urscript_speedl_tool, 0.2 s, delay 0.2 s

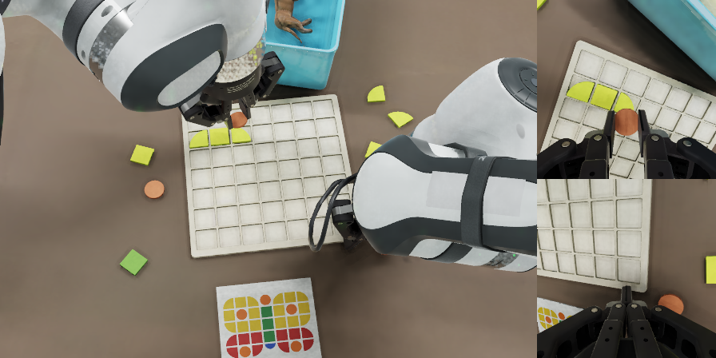R 102 841 349, -36 93 -1, 93 36 11, 0. L -41 801 504, 3 99 13, 87 -9 48, 24. Camera 860, 0 89 46, 100 0 0

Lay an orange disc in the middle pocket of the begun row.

speedl(in_tool([0.000, 0.000, 0.000, 0.00, 0.00, 0.00]), a=5) # right
rq_move(255) # right
speedl(in_tool([-0.001, 0.000, 0.031, 0.00, -0.01, -0.01]), a=5) # left
rq_move(255) # left
